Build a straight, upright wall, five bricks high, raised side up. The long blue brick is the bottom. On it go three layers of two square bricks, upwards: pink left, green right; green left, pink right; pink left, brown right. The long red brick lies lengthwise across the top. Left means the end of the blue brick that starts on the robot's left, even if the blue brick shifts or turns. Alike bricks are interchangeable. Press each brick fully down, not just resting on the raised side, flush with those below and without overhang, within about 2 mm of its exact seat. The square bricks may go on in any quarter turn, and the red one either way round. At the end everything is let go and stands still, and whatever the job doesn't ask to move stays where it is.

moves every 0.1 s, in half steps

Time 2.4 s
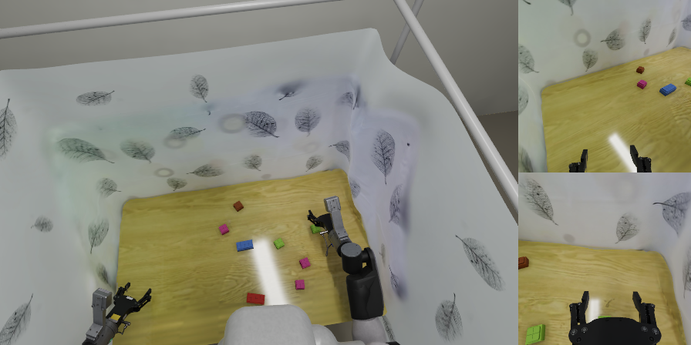C561 R550772359479557579597500525070e581765235 L395772289522558579596500473071e437745178

R500504498498492500479
R498508498496486500479
R504516496493472495486
R500520496491458495500
R510526497489448489500
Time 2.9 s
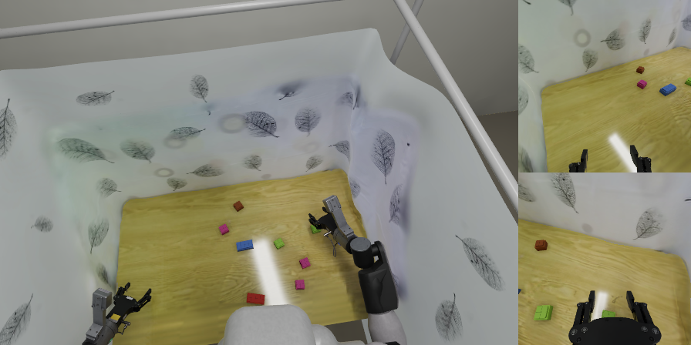C561 R548776357460562568587501549051e595759239 L395772289522558579596500473071e437745178

R513530495487442486500
R513532495488440485500
R515532496490440483500
R513532495490438481500e557418585
R512532499492440481500
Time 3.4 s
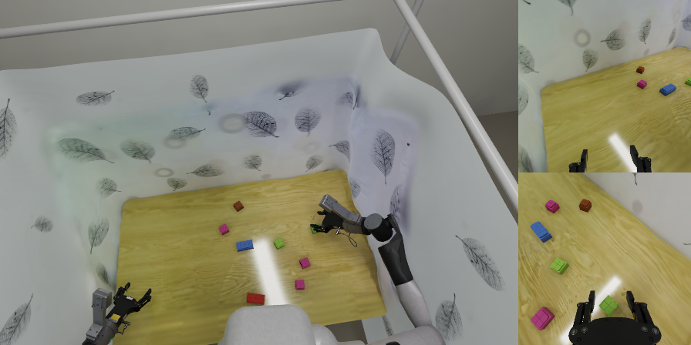C561 R548785353440574531547501588051e615741257 L395772289522558579596500473071e437745178

R512528503496440481500
R506526501496440481500
R504524502498440482500
R498522502500440484500e470466585
R498520504502446486500e479452576
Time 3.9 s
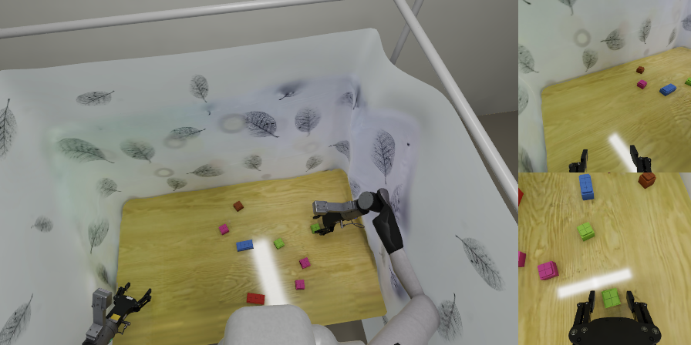C561 R549793350444583496494500600051e612732276 L395772289522558579596500473071e437745178

R502518504504452486500
R504510504503468488500
R502506504503480492500
R502500504500490496500
hold
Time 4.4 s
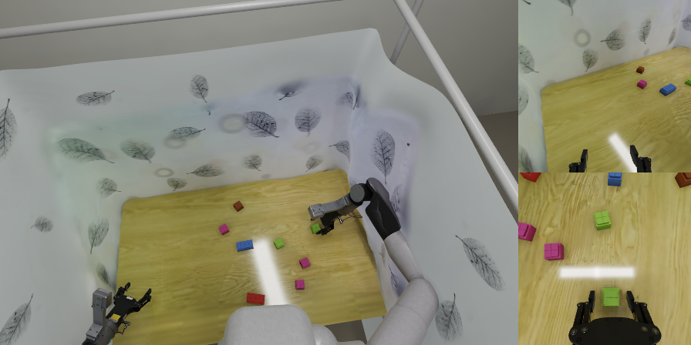C561 R549796350452587486472500596051e609725286 L395772289522558579596500473071e437745178

hold
hold
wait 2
R500512500
R500524500
R502540498500502500500
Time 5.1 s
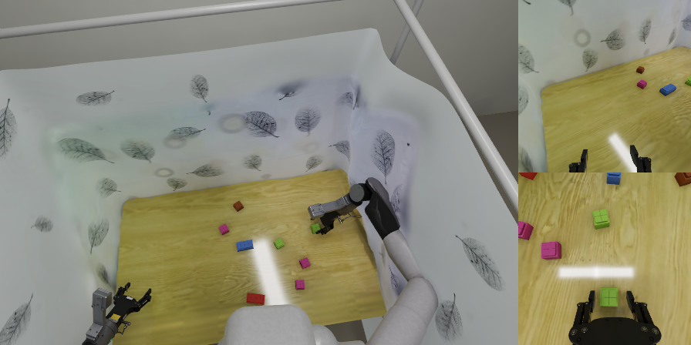C561 R549798351452587486472500596051e608725287 L395772289522558579596500473071e437745178

R504548498e497496506
R504540496e499488508
R506524499
R502510502502500500460
R500504500500500500460
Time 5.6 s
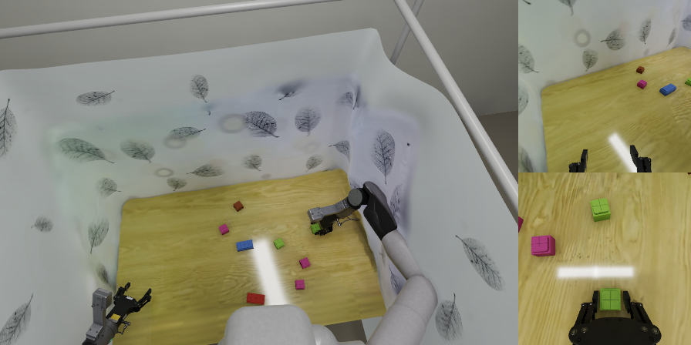C561 R549804351452587487473499596035e607724288 L395772289522558579596500473071e437745178

R500504498500500500461
R500502498500500500470
R500502500500502500470
R502502498498500500470
hold
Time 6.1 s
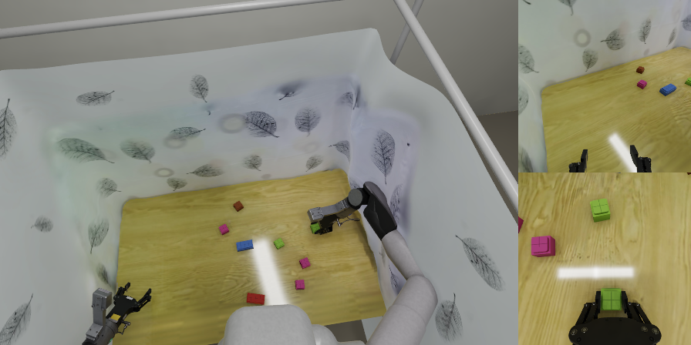C561 R549804351451586487473500596031e607724288 L395772289522558579596500473071e437745178

hold
hold
hold
R496488498
R492476497
R468456494502502500490
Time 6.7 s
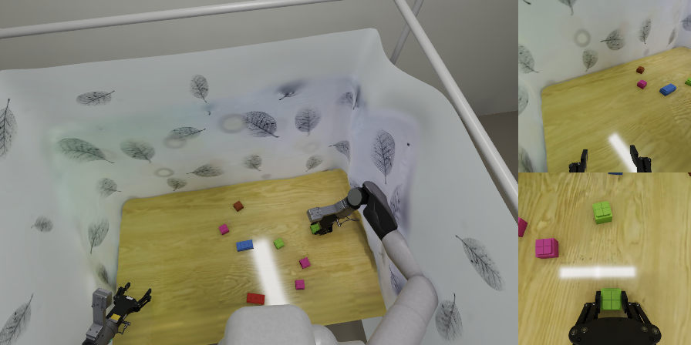C561 R548802349452587486473501596031e608723288 L395772289522558579596500473071e437745178

R445444492e512470503
R408454481502502502490e501476512
R390470477
R371482467502500502490
R365486467502502502490
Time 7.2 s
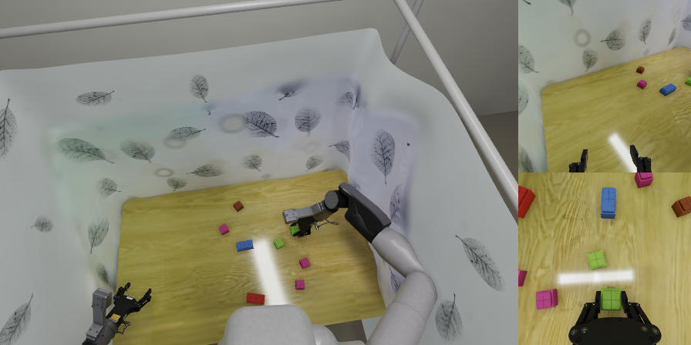C561 R524795345452587489478500597031e605722291 L395772289522558579596500473071e437745178

R365492463
R367494463500502502490
R381496466
R393496468
R426496477500500502490
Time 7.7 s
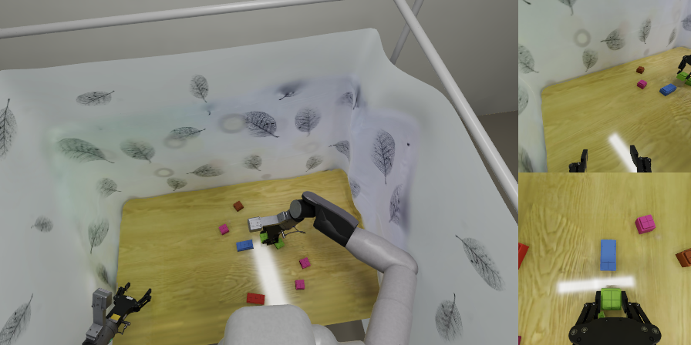C561 R496794337451587490480500598031e593727297 L395772289522558579596500473071e437745178

R449496484
R477498493
R488496497
hold
hold
R488500499
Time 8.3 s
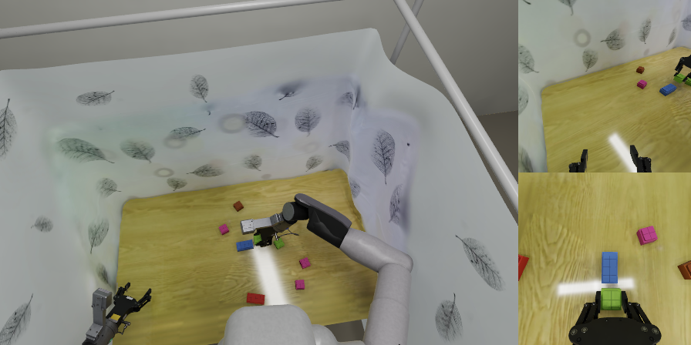C561 R492794336451587490480500598031e590728298 L395772289522558579596500473071e437745178

R476504495
R467508492
R463510490
R467510490
R473510493
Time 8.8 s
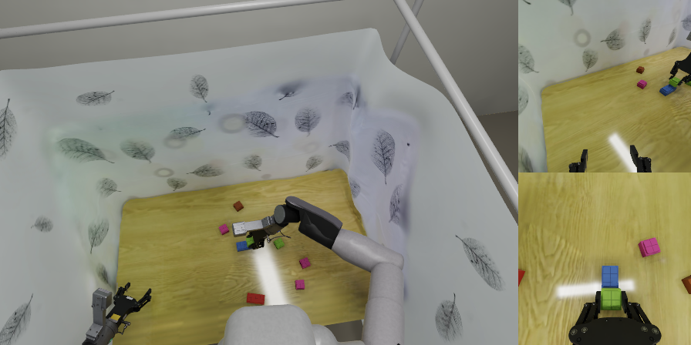C561 R484796334451587490480500598031e585730299 L395772289522558579596500473071e437745178

R484508496
R492506497
R498504500
hold
hold
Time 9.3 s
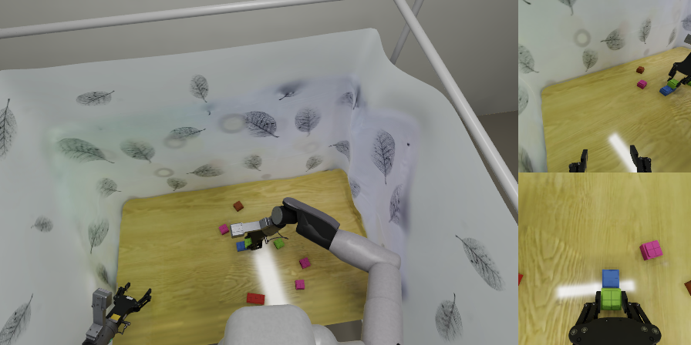C561 R483797334451587490480500598031e583731299 L395772289522558579596500473071e437745178

hold
R498502502
R498504502
R500506500
R500508500
R500508500
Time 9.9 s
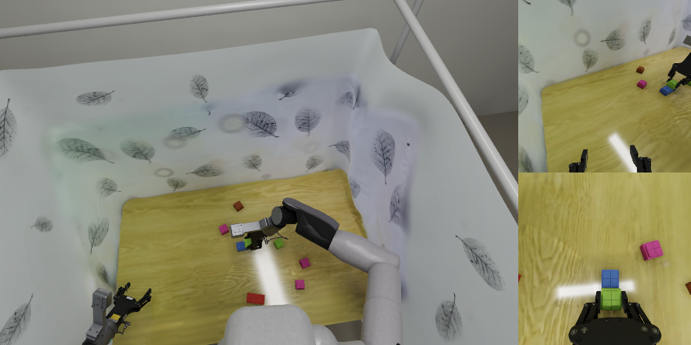C561 R482798334451586490480500598031e583731299 L395772289522558579596500473071e437745178

R500508500
R502510498
R504514498
R504510498
R502506498
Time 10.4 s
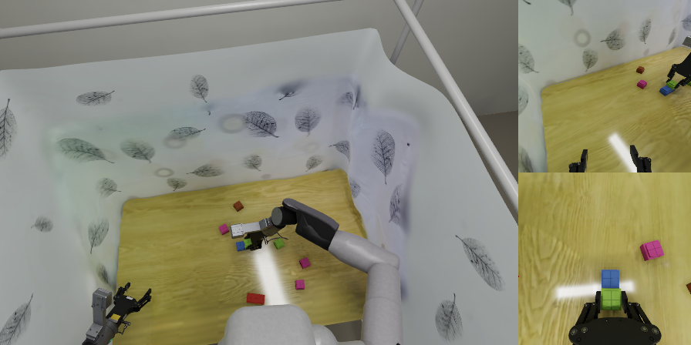C561 R482799334450586490480499598031e583731299 L395772289522558579596500473071e437745178

R502506498
R502506498
R502506498
R502506498
R502506498
R502506498
R504506498
R504506498
R502506498
R502506498
R504506498
R504504498498500498519
R502502498498500498519
R504486498500500500517 L511504509498504500480e476474483
R502464500502500502505 L520508518496508502480e464468484
R512430501 L546520537490518503486
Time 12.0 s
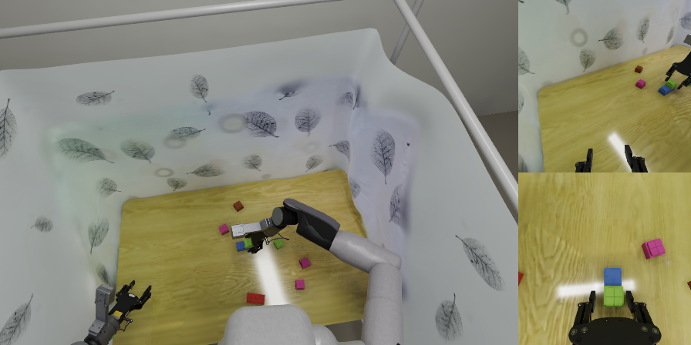C561 R483798333451587490480500598049e584731298 L397773291523559578596500471053e433742176

R518404500500502502500 L564524558488522503500
R535392492502506504500 L582524578487528507500
R553394480502510504500 L591526587487532509500e403494559
R577424462502514504500 L598526592487536509500e396492581
R590450452503516506500 L597532588485536508500
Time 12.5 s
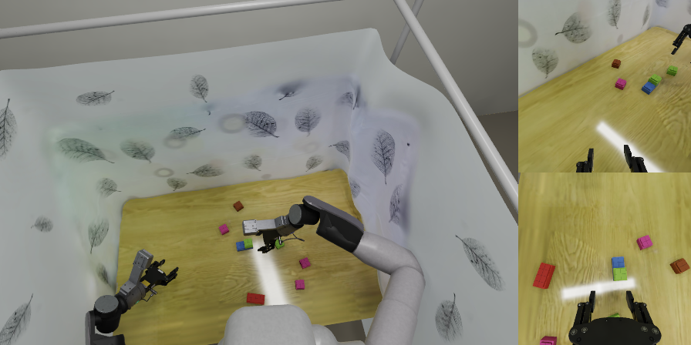C561 R496776327448585494488500599049e600724294 L418781311538570561585500447051e412741192

R588496448502516504500 L592530591487534511500
R578526454500514504500 L592530593489534511500
R548536467498508502500 L592528593488534513500
R526532481 L590528595488534513500
R505514491 L588522595490534513500
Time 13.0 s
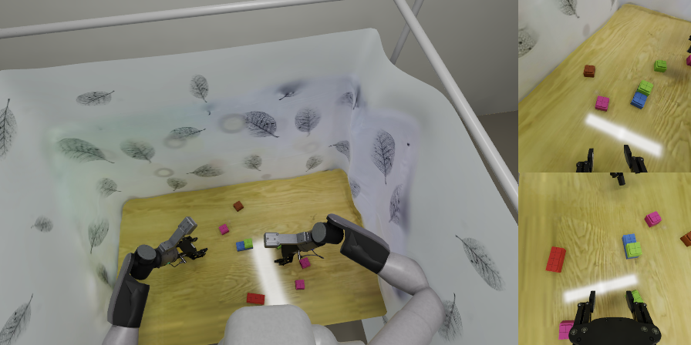C561 R509781319447585498496500600049e614724280 L439789330545579541568499427051e398742222

R502504496 L586522596492532513500
R498496500 L583518588495528511500
R498496502 L576516577495526511500
R498496502 L552510554495518507500
R498496502 L534504538498512504500e511480560
